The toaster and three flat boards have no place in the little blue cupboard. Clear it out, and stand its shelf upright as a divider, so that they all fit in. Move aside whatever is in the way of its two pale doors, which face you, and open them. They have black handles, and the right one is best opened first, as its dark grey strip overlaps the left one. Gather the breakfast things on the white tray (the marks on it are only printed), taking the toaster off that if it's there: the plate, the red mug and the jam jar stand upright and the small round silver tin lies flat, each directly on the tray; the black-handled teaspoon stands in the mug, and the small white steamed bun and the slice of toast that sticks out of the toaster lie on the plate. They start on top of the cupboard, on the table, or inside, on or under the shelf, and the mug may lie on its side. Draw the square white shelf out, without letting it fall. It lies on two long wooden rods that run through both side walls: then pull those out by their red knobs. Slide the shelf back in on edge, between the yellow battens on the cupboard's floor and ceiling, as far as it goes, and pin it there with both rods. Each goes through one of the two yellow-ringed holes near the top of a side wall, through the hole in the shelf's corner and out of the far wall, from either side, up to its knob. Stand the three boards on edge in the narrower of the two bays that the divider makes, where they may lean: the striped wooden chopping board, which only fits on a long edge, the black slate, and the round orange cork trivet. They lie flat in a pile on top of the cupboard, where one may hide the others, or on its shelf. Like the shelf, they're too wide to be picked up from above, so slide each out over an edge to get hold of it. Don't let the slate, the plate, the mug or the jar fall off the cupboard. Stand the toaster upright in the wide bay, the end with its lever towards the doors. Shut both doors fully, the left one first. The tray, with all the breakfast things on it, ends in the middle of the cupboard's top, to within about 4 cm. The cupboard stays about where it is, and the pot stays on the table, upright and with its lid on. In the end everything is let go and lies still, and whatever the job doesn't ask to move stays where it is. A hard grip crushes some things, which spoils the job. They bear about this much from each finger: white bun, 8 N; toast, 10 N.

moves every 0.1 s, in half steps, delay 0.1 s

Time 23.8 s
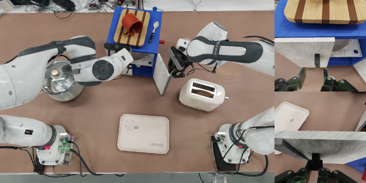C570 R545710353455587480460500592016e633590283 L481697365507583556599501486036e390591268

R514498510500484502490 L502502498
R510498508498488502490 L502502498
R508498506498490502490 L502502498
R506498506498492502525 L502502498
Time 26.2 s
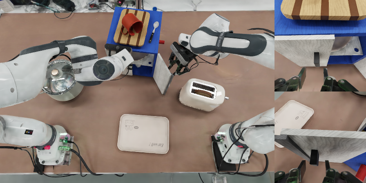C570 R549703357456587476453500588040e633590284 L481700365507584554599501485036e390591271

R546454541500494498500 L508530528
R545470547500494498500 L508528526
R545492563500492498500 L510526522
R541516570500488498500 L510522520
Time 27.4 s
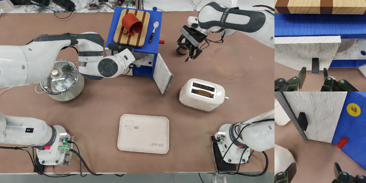C570 R565706382461588473441499581085e629594300 L482709371507584554599502486036e392593285

R535534576500484496500 L504506510
R527528560500486498500 L504504508
R527530564500486498500 L504504508
R529534570500484498500 L504502508
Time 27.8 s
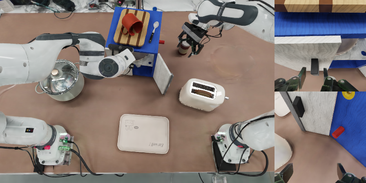C570 R569710392463588471437499578085e626598308 L483710372506584554599502486036e392593287

R535536578502482496500 L502502510
R527528562500486496500 L502502508
R529532566500486496500 L502500508
R531534570500484496500 L502500506
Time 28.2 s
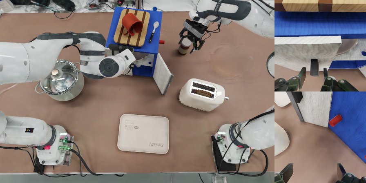C570 R574714401466589470432499574085e624603317 L483710372506584554599502486036e392593288

R535536578502482496500 L502498506
R527528562500486498500 L502498506
R529532566500486498500 L502498504502500496465
R531534570500484496500 L502500502502500498465
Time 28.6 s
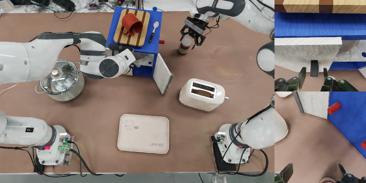C570 R578719410468589468428499570085e623609325 L483710373507583555599501486035e392593288

R535536580502482496500 L502500500500500498466
R525530562502486496500 L502500498500500498481
R527532566502486496500 L498500490498512498486
R529534570500484496500 L494500480498524498486
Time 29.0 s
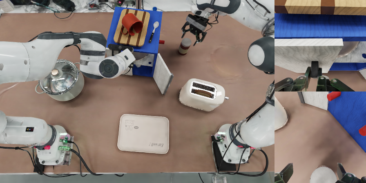C570 R583723420470590468425499566085e623616333 L483710373507583556599501487015e391593288

R533536578502482496500 L488500472498534500486
R525530564500484496500 L488500472498532500490
R514524542500488496500 L480500460496538500490
R504514522500492498500 L475500454496548502490
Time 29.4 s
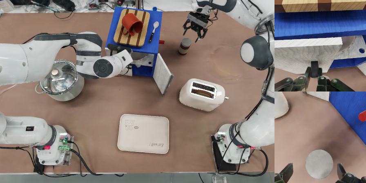C570 R588727429473590466421499562085e623624340 L482710372514583554597500475016e391592284

R498504510500494498500 L467500448496556502490
R496498502500494498500 L461500446498560500490
R498496500500494498500 L455500445500560502490
L451500447500558502490
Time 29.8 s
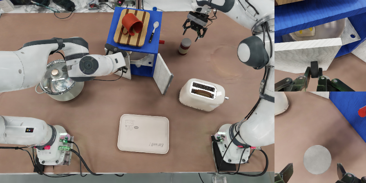C570 R587727430474590466420500560085e623626342 L478710366527585545586500449016e388591279

R498504500 L447500451500558502490
R498508500 L443500455500558502490
R498506500 L438500459500560502490e394498511
R500504500 L432500461498564502490e380502521
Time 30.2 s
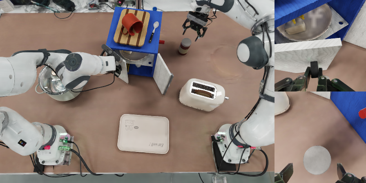C570 R587728430474590465419500559085e623627342 L473710362536586537570501429016e380591278

L428502465498566502490e368508526
R504498502 L424502469496568502490e360514530
L422500475496566500490
L424500481494562498490
